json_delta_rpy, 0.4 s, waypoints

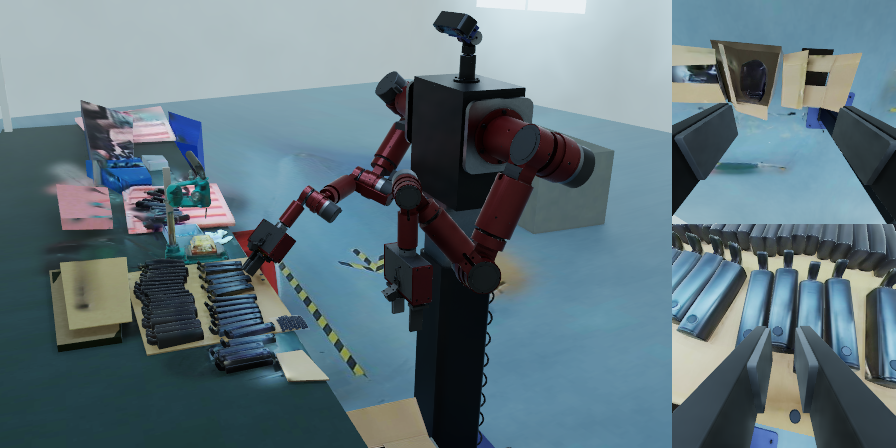R 584 -167 56, 69 15 -71, 21 -98 0, 16. L 371 442 164, -2 1 -100, 0 -100 -1, 78. Camera 982 1678 879, -32 -88 -34, -94 34 0

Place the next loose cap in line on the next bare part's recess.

{"right": {"position": {"x": -42.6, "y": -19.1, "z": -8.4}, "rotation": {"roll": 0.0, "pitch": 0.2, "yaw": 0.0}, "grip": 0.20}}
